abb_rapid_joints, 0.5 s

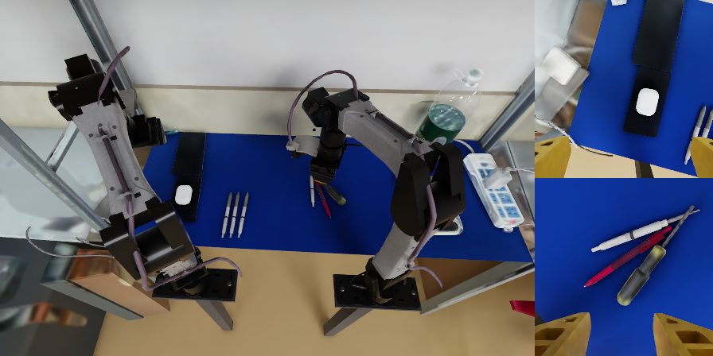R joints 27 96 82 -74 2 -43, 275 -93 141, 3 -1 -100, 95 -32 3, 38. L joints 32 76 90 -82 7 15, 241 353 278, 39 10 -91, 26 -97 0, 76. Camera -198 32 828, 54 3 -84, 5 -100 -1
T_ROB_R: MoveAbsJ [27.3,96.3,81.5,-74.0,1.9,-43.5], vmax, fine, tool0;
T_ROB_R: g_MoveTo 38.0;
T_ROB_L: MoveAbsJ [31.6,75.5,89.9,-81.5,7.4,15.3], vmax, fine, tool0;
T_ROB_L: g_MoveTo 75.8;

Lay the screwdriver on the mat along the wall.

T_ROB_R: MoveAbsJ [18.6,96.4,74.3,-68.7,0.5,-28.6], vmax, fine, tool0;
T_ROB_R: g_MoveTo 37.9;
T_ROB_L: g_MoveTo 76.9;
